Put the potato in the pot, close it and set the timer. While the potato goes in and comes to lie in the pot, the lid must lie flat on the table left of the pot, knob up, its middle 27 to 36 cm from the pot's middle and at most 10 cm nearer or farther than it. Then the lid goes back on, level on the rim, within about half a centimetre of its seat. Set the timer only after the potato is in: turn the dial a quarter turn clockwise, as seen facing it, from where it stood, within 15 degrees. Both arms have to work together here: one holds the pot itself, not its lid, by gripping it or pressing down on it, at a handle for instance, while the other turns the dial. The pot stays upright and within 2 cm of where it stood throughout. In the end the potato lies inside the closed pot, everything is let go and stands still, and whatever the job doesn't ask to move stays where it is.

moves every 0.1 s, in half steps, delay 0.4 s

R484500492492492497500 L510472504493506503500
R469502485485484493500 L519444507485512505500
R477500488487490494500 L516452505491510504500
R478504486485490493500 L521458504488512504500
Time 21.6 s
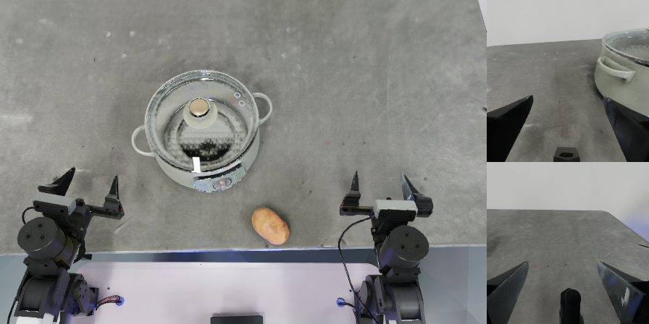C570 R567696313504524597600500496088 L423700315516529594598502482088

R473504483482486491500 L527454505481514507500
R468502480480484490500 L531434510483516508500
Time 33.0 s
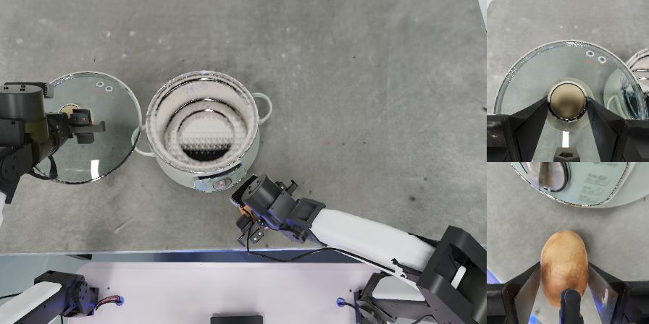C570 R504723300470591529569500572053 L418674333498577564600500503045

L469564497501494498490
L478568498501496498490
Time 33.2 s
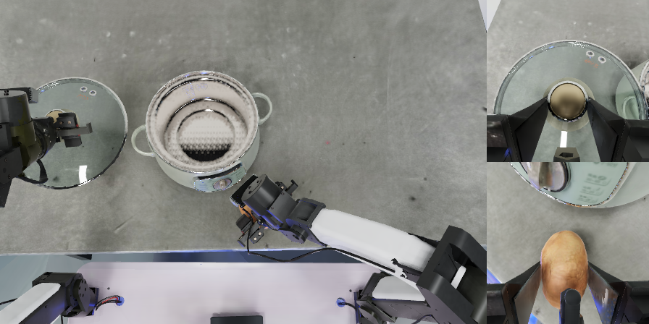C570 R504723300470591529569500572053 L411677331493577563599500510045

L489570503
L495572504
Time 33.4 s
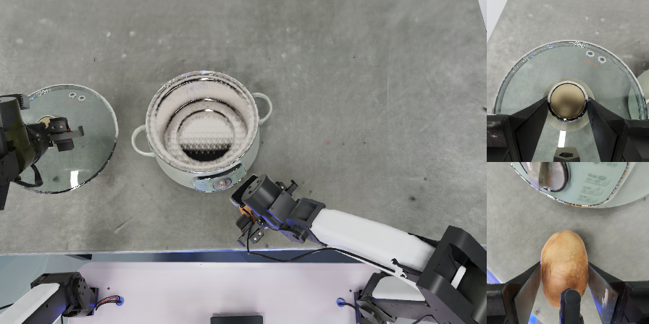C570 R504723300470591529569500572053 L405682330490578562599500516045

L498574503
L498568503
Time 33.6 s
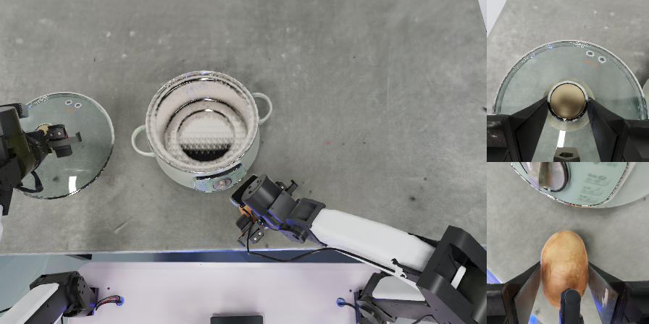C570 R504723300470591529569500572053 L402689330488578561598500519045

L497544505
L498534506
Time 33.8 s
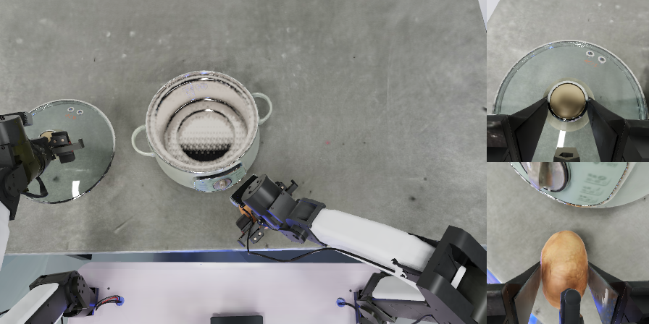C570 R504723300470591529569500572053 L401696329488578561598500519045

L498532506
L502538501
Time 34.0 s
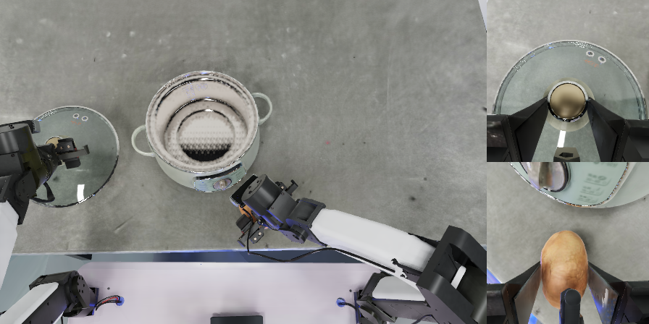C570 R504723300470591529569500572053 L401703329488579561598500519045

L500532500
L502522501
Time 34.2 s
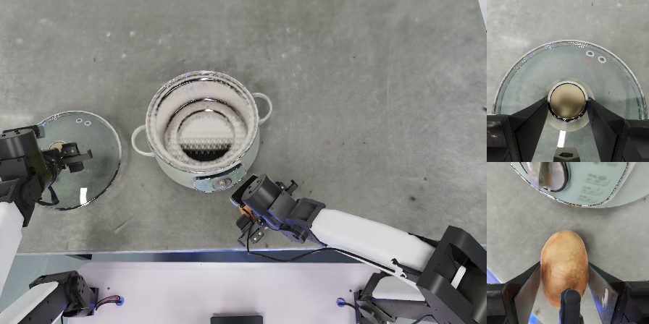C570 R504723300470591529569500572053 L401707329488578561598500519045

L501518503
L500518500
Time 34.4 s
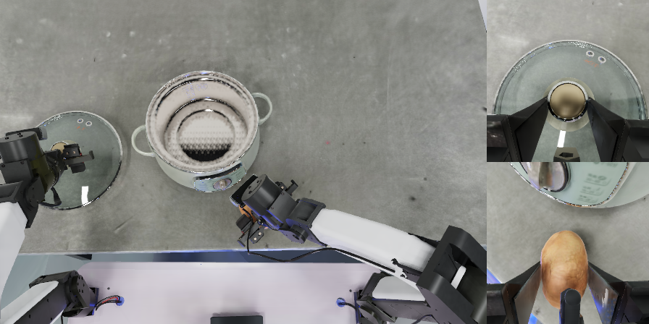C570 R504723300470591529569500572053 L400710329488578562598500519045

L501520498
L501520498
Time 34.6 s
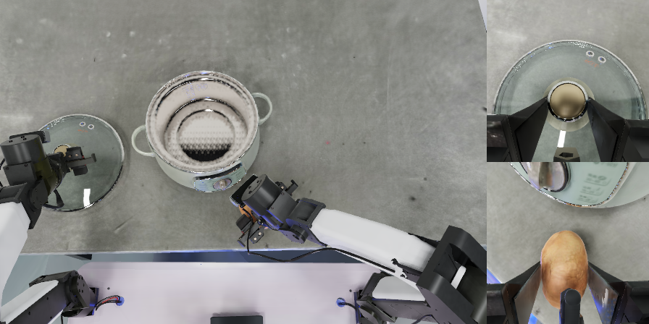C570 R504723300470591529569500572053 L400713329488578561598500519045

L501520498
L500514500
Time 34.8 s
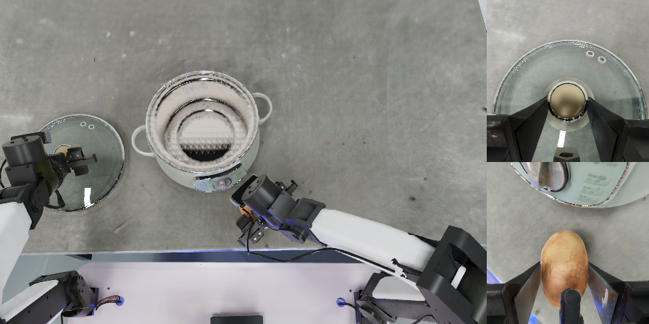C570 R504723300470591529569500572053 L400714329488578562598500519045

L501510498500502500522
L503506499500502500522
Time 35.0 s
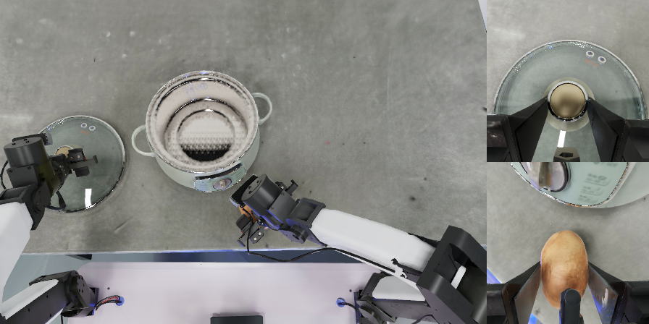C570 R504723300470591529569500572053 L400716329488578562598500519045

L502506497498502499520
L505524482489502498500
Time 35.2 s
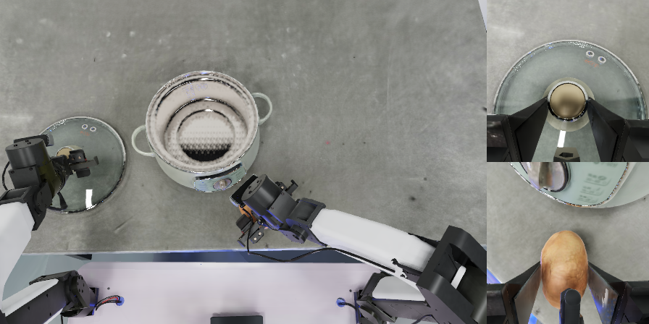C570 R504723300470591529569500572053 L400717329488578562598500519045

L506528475485502498500
L506524480488502497500
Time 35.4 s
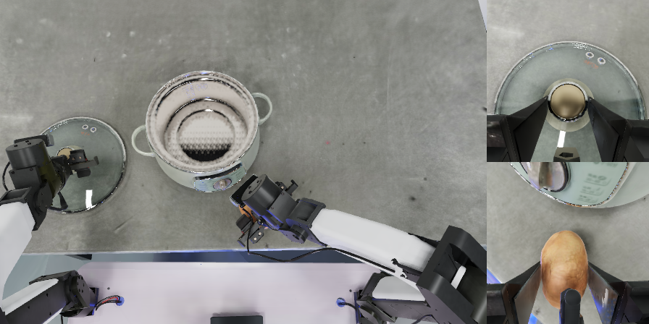C570 R504723300470591529569500572053 L400716331488576564598500519055

L504516486492500497500
L502508494
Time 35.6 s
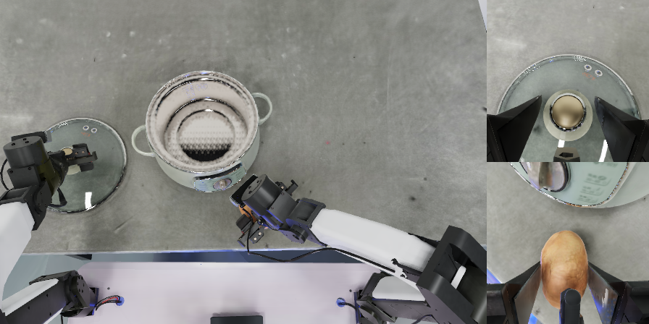C570 R504723300470591529569500572053 L400715332487574566598500519066

L501504498
hold
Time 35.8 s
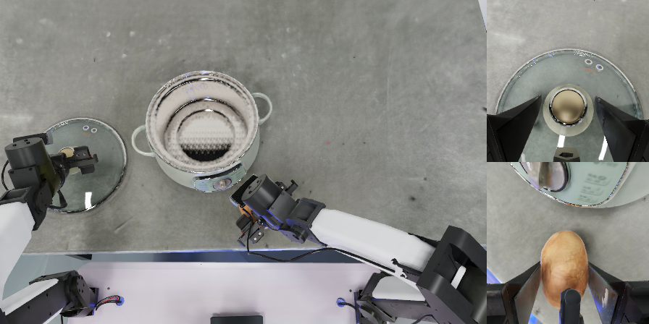C570 R504723300470591529569500572053 L400716331488576564598500519066

hold
hold
